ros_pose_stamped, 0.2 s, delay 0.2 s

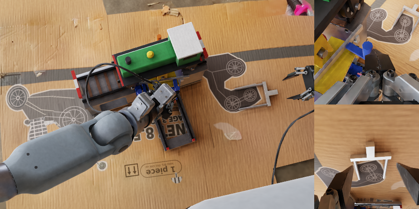R 377 -430 77, 13 43 -90, -99 5 -12, 61. L 413 -66 179, 40 -67 -63, -86 -50 -1, 0. Camera 110 65 1206, 26 -6 -96, -22 -98 0
right_pose: {position: {x: 0.3774, y: -0.4296, z: 0.0768}, orientation: {x: -0.682, y: 0.695, z: 0.111, w: 0.199}}
right_gripper: {position: 0.0607}
left_pose: {position: {x: 0.4130, y: -0.0658, z: 0.1787}, orientation: {x: 0.782, y: -0.451, z: 0.375, w: 0.211}}
left_gripper: {position: 0.0000}

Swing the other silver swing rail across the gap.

right_pose: {position: {x: 0.3774, y: -0.4297, z: 0.0768}, orientation: {x: -0.682, y: 0.695, z: 0.111, w: 0.199}}
right_gripper: {position: 0.0620}
left_pose: {position: {x: 0.4166, y: -0.0660, z: 0.1798}, orientation: {x: 0.781, y: -0.450, z: 0.377, w: 0.214}}
